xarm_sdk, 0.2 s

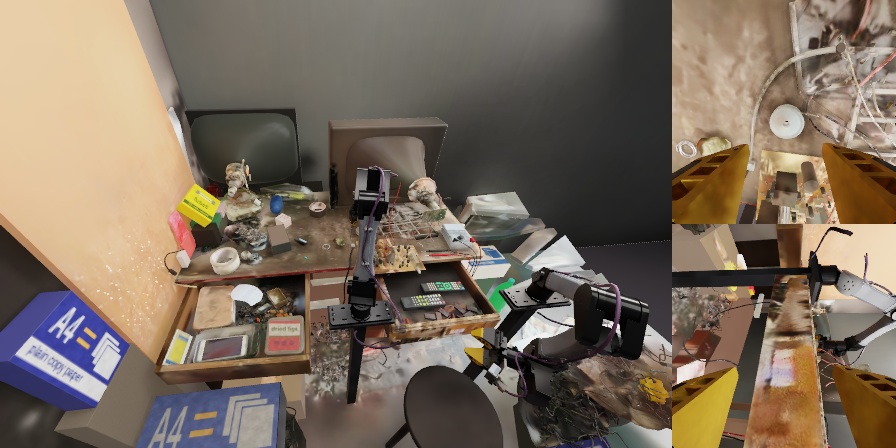R -98 -47 -77, 55 83 -9, 5 8 100, 93. L 397 230 69, 17 7 -98, 15 -99 -5, 68. Camera -441 440 729, 78 -9 -62, -11 -99 0
right.set_servo_cartesian([-98.0, -47.4, -76.9, 95.4, 0.5, 146.4])
right.set_gripper_position(850)
left.set_servo_cartesian([396.6, 229.5, 68.7, -177.4, -10.1, 8.2])
left.set_gripper_position(617)

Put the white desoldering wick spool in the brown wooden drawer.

right.set_servo_cartesian([-97.9, -47.4, -76.7, 95.4, 0.5, 146.3])
left.set_servo_cartesian([401.8, 227.4, 66.7, -179.6, -11.0, -6.5])
left.set_gripper_position(616)
